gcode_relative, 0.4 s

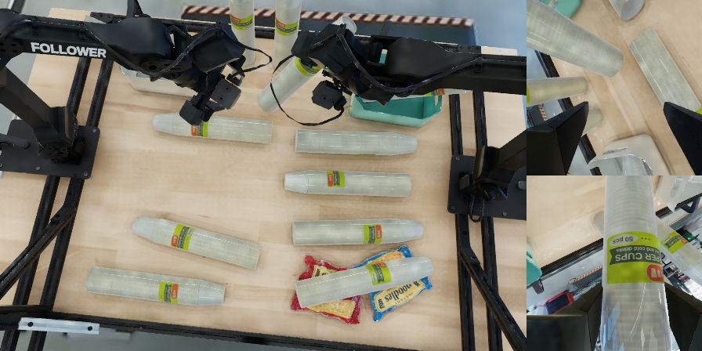R 182 -74 219, 68 38 -62, 2 85 53, 47. L 120 98 149, 27 -42 -87, -75 47 -46, 73. Camera -297 2 891, 31 1 -95, 9 -100 1

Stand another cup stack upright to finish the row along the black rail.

T1 G91 G1 X84.4 Y-25.2 Z-7.0 A-24.3 B-9.2 C11.3 S2.7
T2 G91 G1 X-41.7 Y37.0 Z-50.8 A-4.4 B10.2 C20.4 S73.9
